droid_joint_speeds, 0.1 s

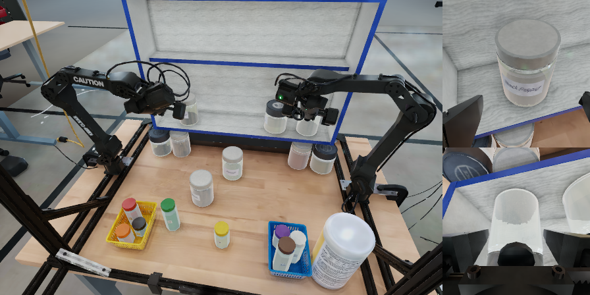R joints -22 81 69 -73 41 82, 196 -277 214, 63 -19 -75, 28 96 -2, 80. L joints 0 68 60 -59 -55 -62, 135 223 260, 82 -22 -53, -27 -96 0, 79. Camera -604 -89 740, 74 14 -66, 16 -99 -2

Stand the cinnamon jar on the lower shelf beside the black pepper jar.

[0.36, 0.02, 0.27, -0.52, 0.01, 0.39, 0.00, 0.00, 0.00, 0.00, 0.00, 0.00, 0.00, 0.00]
